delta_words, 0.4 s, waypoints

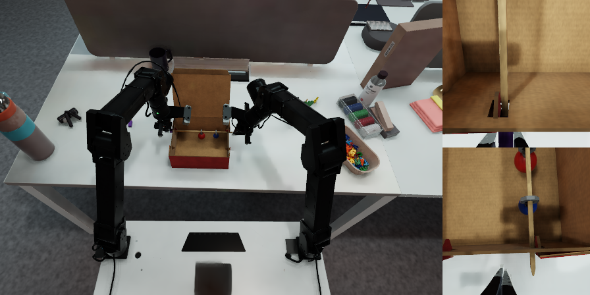R 70 777 561, -52 86 1, 4 1 100, 0. L -180 796 591, 9 100 -1, -2 0 -100, 11. Camera 871, 2 84 54, 100 -3 0

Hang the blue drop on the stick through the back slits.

R right 6 up 13 near 1 tipaway 0 L right 0 tipaway 0 open 13
